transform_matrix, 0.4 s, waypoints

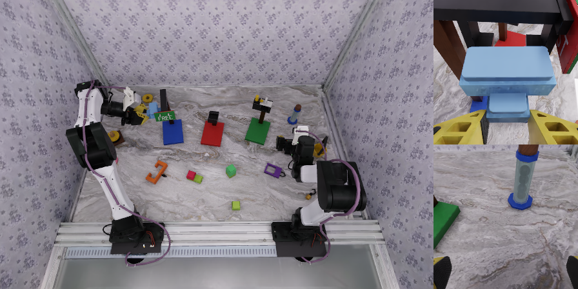R 379 -331 70, 89 -9 -45, -8 -100 4, 93. L 422 286 187, 17 -83 -53, -98 -21 1, 31. Camera -169 -1 957, 50 0 -86, 0 -100 -1
right matrix: 0.448 -0.084 0.890 0.379 -0.006 -0.996 -0.091 -0.331 0.894 0.035 -0.446 0.070; gripper: 0.093
left matrix: 0.114 -0.979 0.172 0.422 -0.513 -0.206 -0.833 0.286 0.851 0.007 -0.526 0.187; gripper: 0.031

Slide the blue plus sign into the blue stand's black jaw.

right matrix: 0.446 -0.084 0.891 0.379 -0.006 -0.996 -0.091 -0.331 0.895 0.035 -0.445 0.070
left matrix: 0.103 -0.980 0.170 0.425 -0.512 -0.198 -0.836 0.275 0.853 -0.001 -0.523 0.189; gripper: 0.020
